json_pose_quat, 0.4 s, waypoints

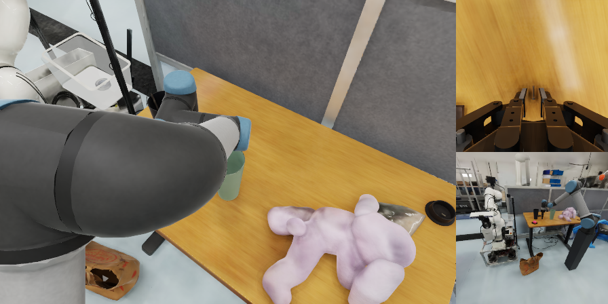R 550 402 20, 0 0 -100, -95 32 0, 16. Camera 164 -8 760, 49 35 -80, 57 -82 -1
{"arm": {"position": [0.550, 0.402, 0.020], "rotation": [0.001, -0.585, 0.811, 0.000], "gripper": 0.016}}

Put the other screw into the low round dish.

{"arm": {"position": [0.549, 0.401, 0.020], "rotation": [-0.001, -0.584, 0.812, 0.001], "gripper": 0.000}}
